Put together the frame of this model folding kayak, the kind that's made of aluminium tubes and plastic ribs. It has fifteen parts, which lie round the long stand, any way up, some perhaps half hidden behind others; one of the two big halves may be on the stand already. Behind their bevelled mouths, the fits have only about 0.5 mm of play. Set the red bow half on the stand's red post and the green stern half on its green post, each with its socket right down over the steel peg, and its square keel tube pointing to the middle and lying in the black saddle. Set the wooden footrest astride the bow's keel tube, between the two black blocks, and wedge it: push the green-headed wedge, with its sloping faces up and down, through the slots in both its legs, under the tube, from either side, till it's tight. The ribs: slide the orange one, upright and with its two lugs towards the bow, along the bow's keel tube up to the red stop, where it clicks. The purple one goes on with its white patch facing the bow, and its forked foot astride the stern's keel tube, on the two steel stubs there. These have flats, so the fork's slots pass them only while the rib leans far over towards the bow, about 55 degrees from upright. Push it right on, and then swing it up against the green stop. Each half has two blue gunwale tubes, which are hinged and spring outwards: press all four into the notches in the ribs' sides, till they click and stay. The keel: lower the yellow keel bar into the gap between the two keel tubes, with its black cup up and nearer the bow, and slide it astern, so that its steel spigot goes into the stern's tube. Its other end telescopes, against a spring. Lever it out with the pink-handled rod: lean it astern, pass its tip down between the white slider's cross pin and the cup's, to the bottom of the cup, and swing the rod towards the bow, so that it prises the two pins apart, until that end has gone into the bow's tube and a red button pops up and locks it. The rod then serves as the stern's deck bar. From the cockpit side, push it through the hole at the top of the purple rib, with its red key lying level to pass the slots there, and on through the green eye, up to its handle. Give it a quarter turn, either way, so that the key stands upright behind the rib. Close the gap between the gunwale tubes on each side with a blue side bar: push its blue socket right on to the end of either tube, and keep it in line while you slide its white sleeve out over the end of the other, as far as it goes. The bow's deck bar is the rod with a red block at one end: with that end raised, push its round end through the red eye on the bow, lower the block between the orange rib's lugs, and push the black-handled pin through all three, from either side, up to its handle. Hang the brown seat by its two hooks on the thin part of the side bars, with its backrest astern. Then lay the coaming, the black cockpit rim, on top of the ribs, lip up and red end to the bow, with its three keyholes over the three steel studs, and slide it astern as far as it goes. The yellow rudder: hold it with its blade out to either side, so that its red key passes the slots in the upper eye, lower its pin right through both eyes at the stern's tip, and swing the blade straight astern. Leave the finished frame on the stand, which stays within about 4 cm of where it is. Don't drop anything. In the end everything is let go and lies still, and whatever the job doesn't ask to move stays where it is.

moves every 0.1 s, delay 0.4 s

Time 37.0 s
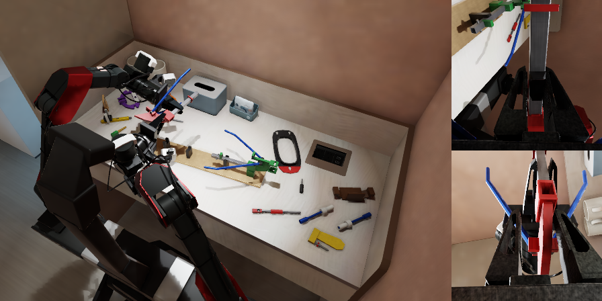C549 R451661425543490590481596520028 L465665438587534464527406478012

R532495514489502489500 L499515505516503505490
R538493514490501491500 L498515505516503505490
R539493513490501492500 L498514503516504505490
R527495507493501495500 L499508501509503503490
R527496506493501495500 L498508500509504504490
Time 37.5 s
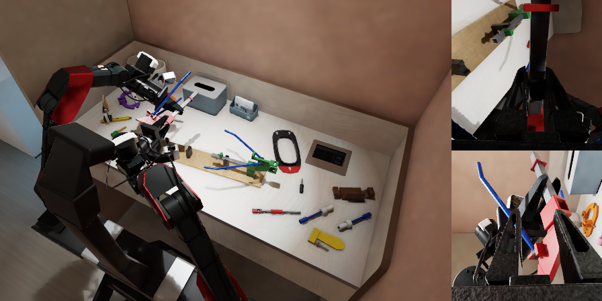C549 R458663427544498590504600500028 L464670442584545470530415457012

R531498507490500494500 L495512502513506505490
R528497505493501495500 L497508500509504504490
R529496502493501496500 L497508500508504505490
R532500502490500495500 L495510500512507506490
R529500501492501496500 L496507500508505504490
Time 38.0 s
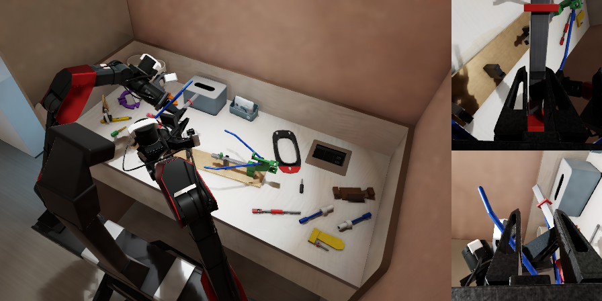C549 R472661432543507590515598486028 L462676444578558477532431435012

R530498499492501497500 L495508499508505504490
R531501497489500496500 L493510500512508506490
R528499497493501497500 L495507499508506505490
R529499495493501498500 L495506499507506505490
R532503492489499497500 L492509499510509507490
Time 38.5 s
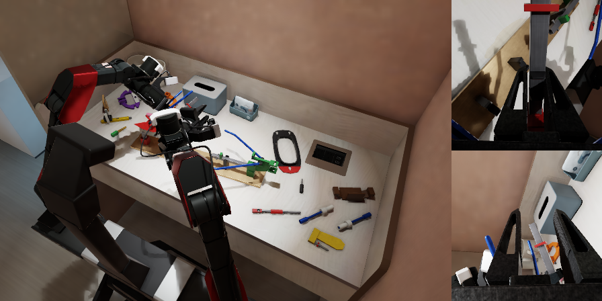C549 R484660433542515589522594473028 L460680445572568482531446422012

R528502493491501498500 L494507498507507505490
R528500490492501499500 L494506498506507505490
R529503488489499499500 L490508499509510507490
R527502489492501499500 L493506498506507505490
R526500487493501499500 L493505498506507505490
